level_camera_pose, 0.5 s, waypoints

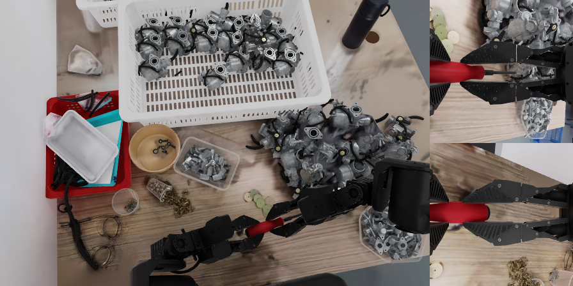R 151 901 112, -58 79 -20, -32 0 95, 24. L 101 902 95, 74 62 26, 33 0 -94, 24. Camera 999, 0 94 34, 100 0 0
R538725278442579480468500595024 L525725274574562526533500406024

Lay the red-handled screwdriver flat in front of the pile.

R540721279442579480468500595060 L525725274574561527534501406000
